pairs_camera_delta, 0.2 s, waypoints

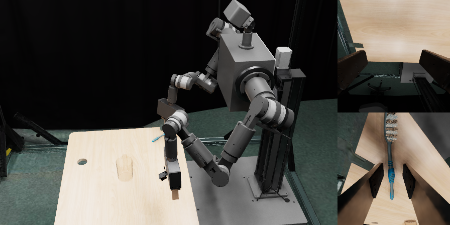R -2 97 2139, -10 87 48, 69 41 -59, 32. L 20 307 1604, 5 82 57, -14 -56 82, 86. Camera 1309, 0 -83 -56

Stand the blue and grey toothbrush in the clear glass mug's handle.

R: position x=+0 y=+3 z=+2 rotation rx=+0.1 ry=-0.1 rz=+0.0 | L: position x=+0 y=+0 z=+0 rotation rx=+0.1 ry=+0.0 rz=+0.2
